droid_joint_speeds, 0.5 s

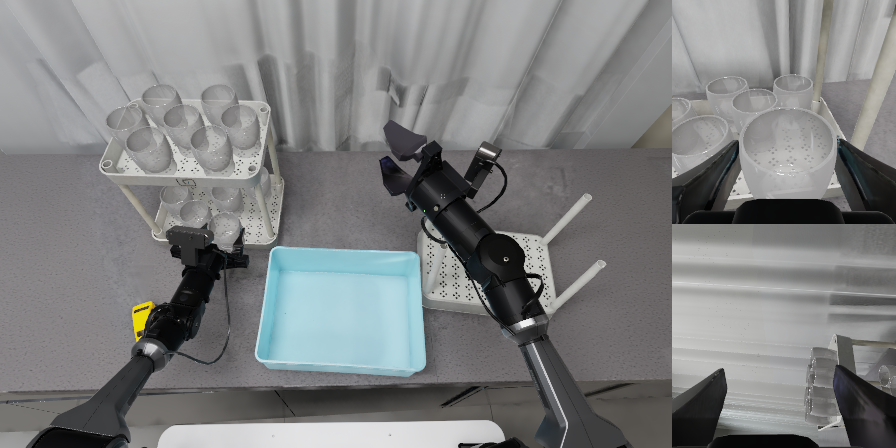R joints 17 80 -82 90 18 0, 419 -97 392, 83 56 7, 9 -2 -100, 81. L joints -8 84 -41 3 -22 -4, 438 223 117, 94 -17 -29, -18 -98 1, 70. Camera 1 -8 852, 52 -1 -85, -2 -100 0

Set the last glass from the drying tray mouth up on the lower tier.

[0.00, 0.00, 0.00, 0.00, 0.00, 0.00, 0.18, -0.01, 0.43, -0.15, 0.00, -0.23, 0.01, 0.40]
